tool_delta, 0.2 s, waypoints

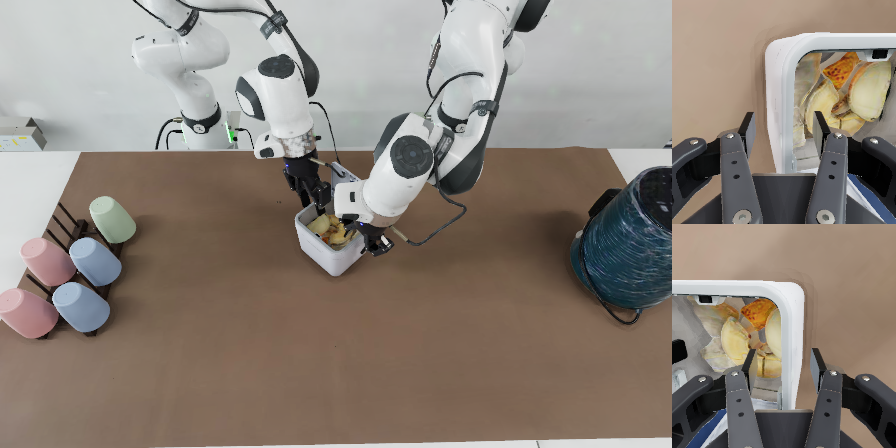R -37 771 614, 18 97 -18, -69 26 68, 51. L 63 775 519, -18 97 18, -69 -26 67, 51. Camera 886, 2 81 59, 100 -2 0

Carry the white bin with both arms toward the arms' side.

R498505510500500500499 L499499506500500500499
